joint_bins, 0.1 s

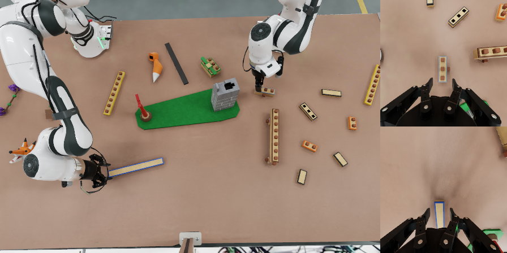R joints 6 49 3 -78 21 124 73, 705 -347 44, -8 32 -95, -97 -23 1, 58. L joints 10 -9 -47 -161 14 148 -124, 303 364 74, 5 25 -97, 97 -26 -1, 58. Camera 867 30 1046, -34 -1 -94, 2 100 -2

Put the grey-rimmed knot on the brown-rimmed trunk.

128 128 128 128 128 128 128 163 128 128 128 128 129 128 128 163
